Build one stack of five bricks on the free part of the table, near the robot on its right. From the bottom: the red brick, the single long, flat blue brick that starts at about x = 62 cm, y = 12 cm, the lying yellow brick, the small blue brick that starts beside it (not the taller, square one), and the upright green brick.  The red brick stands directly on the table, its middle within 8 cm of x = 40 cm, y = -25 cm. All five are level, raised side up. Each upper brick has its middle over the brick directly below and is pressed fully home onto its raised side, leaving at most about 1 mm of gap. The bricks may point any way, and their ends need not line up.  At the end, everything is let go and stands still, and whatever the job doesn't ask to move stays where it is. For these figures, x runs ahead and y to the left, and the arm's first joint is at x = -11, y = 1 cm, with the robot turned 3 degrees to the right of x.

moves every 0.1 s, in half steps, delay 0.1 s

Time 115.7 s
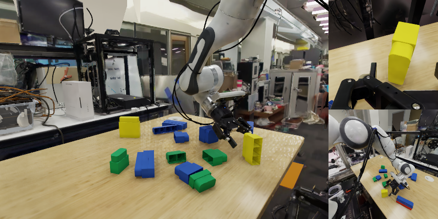C513 R574568406534557426409502459087e574446373

R515488477506538504500
R511486474506526502500
R507484472506520500500
R505484472506514500500
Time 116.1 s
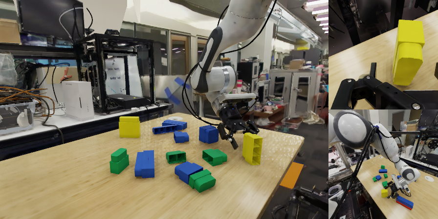C513 R575570404520559422403500475087e578444375

R505484472504514500500
R507480478504510500500
R509480480504508500500
R511480482504508500500
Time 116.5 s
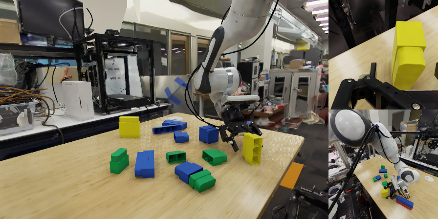C513 R575572402517560422402500479087e578443375

R509478484504506500500
R509476486
R506474490
R506474490
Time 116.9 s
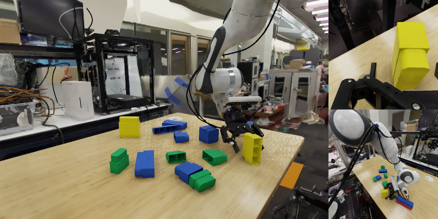C513 R576572401515561422402500481087e579442375

R506474492
R506474492
R506476492
R506482492
